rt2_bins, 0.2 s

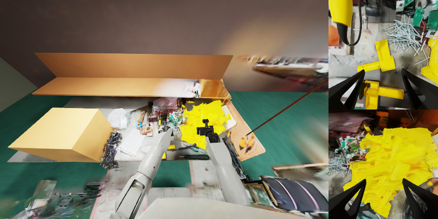R 588 -293 202, 77 -7 -63, 3 -99 14, 89. L 577 46 100, 35 4 -94, 13 -99 1, 89. Base. Camera 159 59 943, 66 0 -75, 0 -100 0

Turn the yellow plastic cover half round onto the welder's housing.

0 128 128 128 128 128 128 2 137 135 115 130 128 134 31 128 128 128
